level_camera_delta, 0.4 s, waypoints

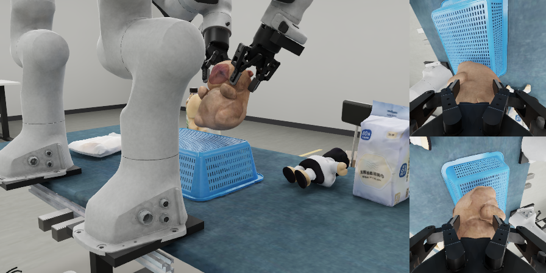R 103 78 1029, -47 87 15, -77 -32 -56, 59. L 31 80 1126, -4 87 -49, 77 34 54, 59. Camera 342, 0 21 98, 100 0 0

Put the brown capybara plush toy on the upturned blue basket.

R450512460504507499501 L470513446499502493500
